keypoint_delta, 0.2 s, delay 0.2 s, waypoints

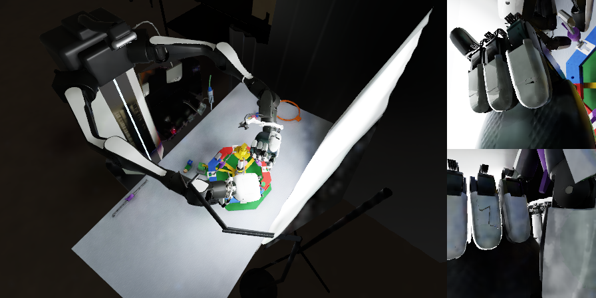R 77 827 377, 8 57 81, -100 6 6, 14, tips 39 88 66, 40 48 70, 23 74 8, 39 72 -5, 53 72 -17. L 149 654 389, 28 -47 -84, -12 85 -52, 39, tips 29 -105 73, 31 -40 75, 20 -74 9, 32 -73 -5, 47 -73 -20. Camera 1024, 0 84 54, 100 0 0

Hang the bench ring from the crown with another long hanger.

R494511503494502499523501498t500500500i500500500 L501500500498505498499495504t500501500i500500500r500500500
